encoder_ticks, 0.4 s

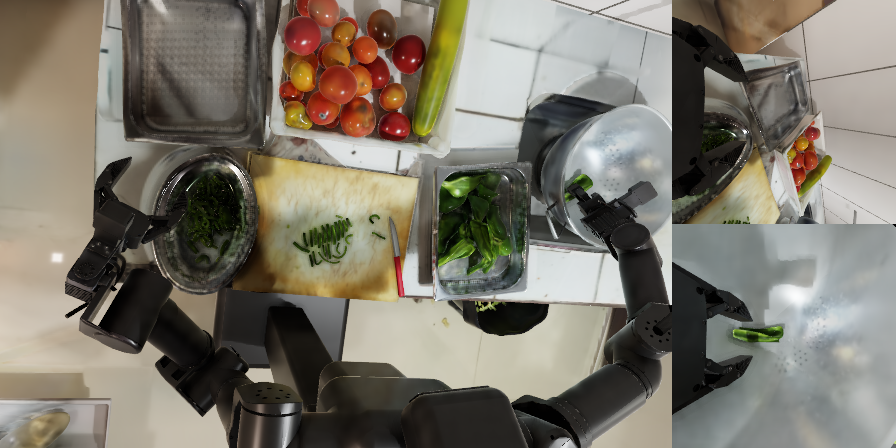R joints 99 -117 -58 -49 -138 25 -24, 448 -686 95, 22 -37 -90, -71 -70 12, 67. L joints 4 8 48 -129 -30 47 -91, 370 443 272, 75 -32 -59, -38 -92 2, 103. Camera 385 339 1195, -8 -26 -96, 14 -96 25
3174,711,1388,1489,472,2329,1771,67,2098,2135,2591,581,1703,2580,1009,103

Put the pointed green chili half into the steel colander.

2972,904,1337,1195,511,2390,1556,68,2098,2135,2591,581,1703,2580,1009,103
